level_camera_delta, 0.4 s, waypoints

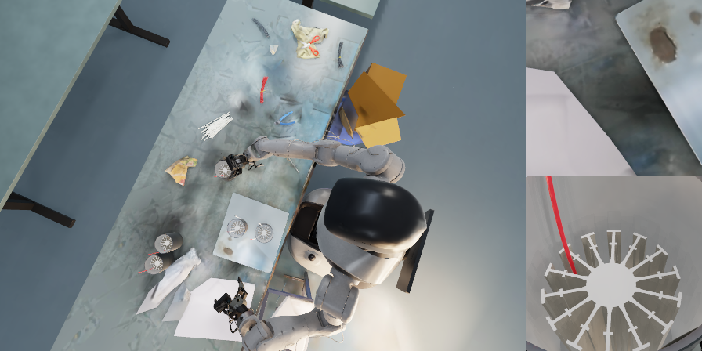R -215 1294 230, -85 29 -43, -45 0 89, 100. L -170 1182 -315, -57 59 57, 72 3 69, 121. Camera 1424, -1 99 16, 100 1 0

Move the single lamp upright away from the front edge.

R478505503499500502478
